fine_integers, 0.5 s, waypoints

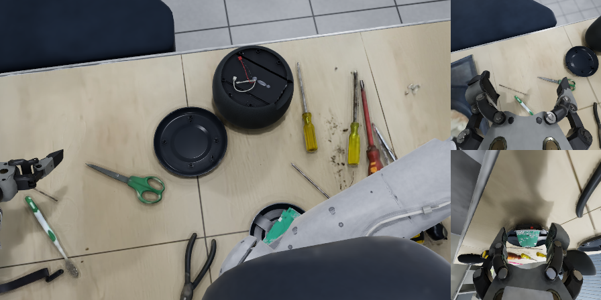R 216 -29 30, 10 -10 -99, 70 71 0, 82. L 455 346 165, 76 -22 -61, -26 -96 2, 121. Camera 176 47 856, 31 -4 -95, -14 -99 0
21554,-2907,2973,11443,27820,-839,8237,45502,34635,16496,26828,-3449,13161,12060

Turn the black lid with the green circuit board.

21650,-2981,2237,11416,27786,-843,8170,45502,34635,16496,26828,-3448,13161,12060
